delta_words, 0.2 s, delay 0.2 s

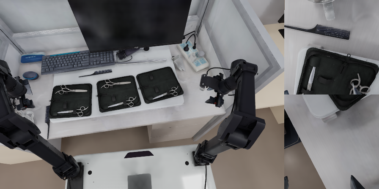R 312 747 376, -33 94 10, 30 1 95, 69. L -519 713 341, 0 100 1, -42 -1 91, 70. Camera 917, -1 89 46, 100 1 0

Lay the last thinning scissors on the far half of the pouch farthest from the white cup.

R right 0 tipaway 0 open 1 L left 59 down 3 near 20 tipaway 3 ccw 18 tipright 5 close 1
